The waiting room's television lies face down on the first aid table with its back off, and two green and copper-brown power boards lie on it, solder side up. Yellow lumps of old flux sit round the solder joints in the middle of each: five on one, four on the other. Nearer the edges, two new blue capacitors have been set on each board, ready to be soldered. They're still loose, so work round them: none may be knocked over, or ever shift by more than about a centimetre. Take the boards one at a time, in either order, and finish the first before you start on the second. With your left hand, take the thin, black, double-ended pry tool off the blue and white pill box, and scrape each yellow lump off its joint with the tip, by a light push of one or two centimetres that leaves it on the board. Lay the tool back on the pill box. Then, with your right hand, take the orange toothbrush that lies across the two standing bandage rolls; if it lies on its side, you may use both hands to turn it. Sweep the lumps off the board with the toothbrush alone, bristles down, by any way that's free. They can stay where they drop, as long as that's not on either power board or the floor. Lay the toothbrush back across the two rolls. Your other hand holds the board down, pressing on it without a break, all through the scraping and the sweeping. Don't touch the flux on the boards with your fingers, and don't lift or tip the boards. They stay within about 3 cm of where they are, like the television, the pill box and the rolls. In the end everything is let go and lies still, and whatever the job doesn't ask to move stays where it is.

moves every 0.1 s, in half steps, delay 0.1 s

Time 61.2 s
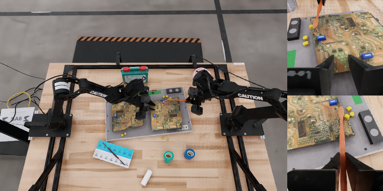C565 R558744355446584508517501599008 L514747346580560492489501401021

R507478542 L494512498
R504458527 L494512500
R502468510 L493514499
R500488503 L494512500
L494514498
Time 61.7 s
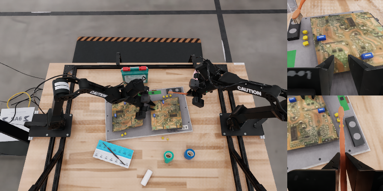C565 R558739361446584508517501599008 L514747346580560492489501401021

L494512498
L494512500
L493514499
L494512500
L494514498
L494512498
L494512500
L493514499
L494512500
L494514498
L494512498
R500490494 L493496499
R501478490 L493480499
R491482458502496501493 L480450502
R484494426502492501493 L470424501
R478502390499490502493 L445422506
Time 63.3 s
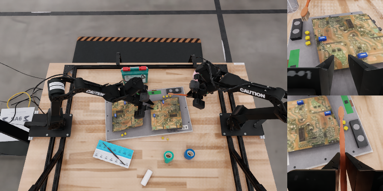C565 R557736353446584507513501599008 L510738346578562492490500400021

R476502373497490503493 L425434508
R474502363496488505493 L435454508
R474500363498488506493 L455466504
R474500366499490504493 L479484500
R474500366497490503493 L493496499
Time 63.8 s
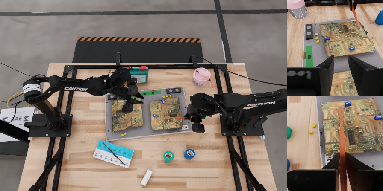C565 R551737320443582501502501600008 L498727347578562492490500400021

R474500366497490503493
R474500366497488503493
R476500373497490503493
R477500384499492502493
R485514422499494502493
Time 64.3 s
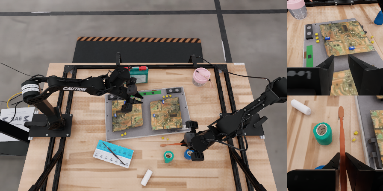C565 R545737289442581495493501600008 L498727347578562492490500400021

R491530458
R497536487
R498530496
R498516499
R500504500
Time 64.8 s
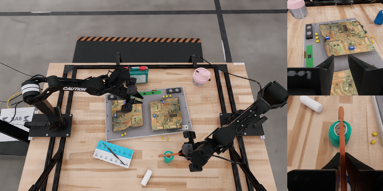C565 R543744284442581494492501600008 L498727347578562492490500400021

hold
hold
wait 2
R498500499500500500515
R500500500500500500515
R500500500500500500513
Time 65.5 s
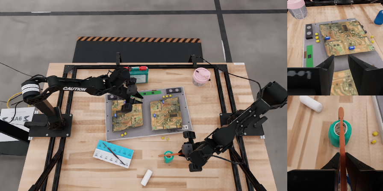C565 R543744284442581494492501600020 L498727347578562492490500400022

hold
hold
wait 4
R500482500
R500464500
R514438502
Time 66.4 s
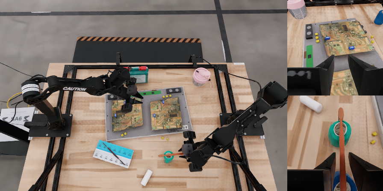C565 R543741284442581494492501600021 L498727347578562492490500400022

R529424503
R556424508
R573430509
R563450509
R543462505
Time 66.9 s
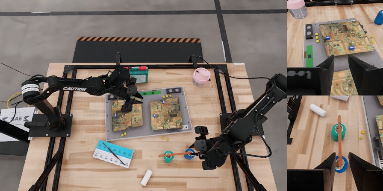C565 R556724285442581495492501600021 L498727347578562492490500400022

R519482503
R504492501
hold
hold
hold
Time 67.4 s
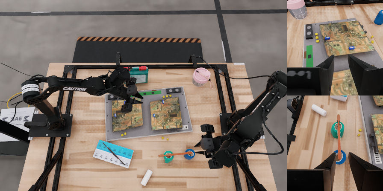C565 R558721285442581495492501600021 L498727347578562492490500400022

hold
hold
hold
hold
hold
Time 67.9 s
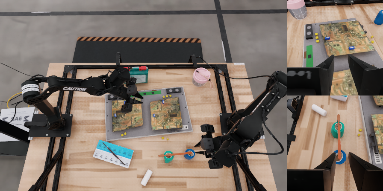C565 R558721285442581495492501600021 L498727347578562492490500400022

hold
hold
hold
hold
hold
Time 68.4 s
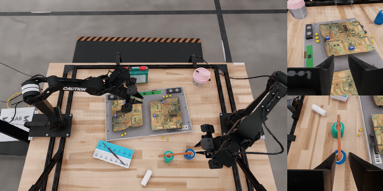C565 R558721285442581495492501600021 L498727347578562492490500400022

done
